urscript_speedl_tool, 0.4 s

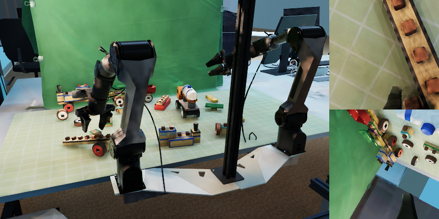R 204 259 1166, -85 46 24, 3 50 -86, 51. L -257 402 871, -29 95 11, 70 13 70, 57. Camera 499, 0 36 93, 100 0 0

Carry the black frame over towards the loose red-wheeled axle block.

speedl(in_tool([0.000, 0.000, 0.000, 0.00, 0.00, 0.00]), a=5) # right
rq_move(123) # right
speedl(in_tool([-0.008, 0.002, 0.017, -0.02, -0.06, -0.66]), a=5) # left
rq_move(107) # left
